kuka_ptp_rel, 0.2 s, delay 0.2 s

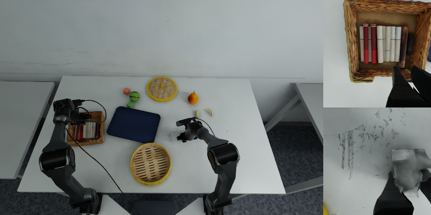R joints 16 108 -60 0 37 0, 343 -193 18, 15 5 -99, 30 -95 0, 42. L joints 16 102 -84 -2 69 6, 365 390 152, 14 1 -99, 16 -99 1, 23. Camera -103 -31 1045, 54 -1 -84, 1 -100 2

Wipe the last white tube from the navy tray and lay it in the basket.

R: PTP_REL {A1 -0.06, A2 -0.17, A3 0.11, A4 0.03, A5 -0.04, A6 -0.10}
R: GRIP(38.1)
L: GRIP(22.9)
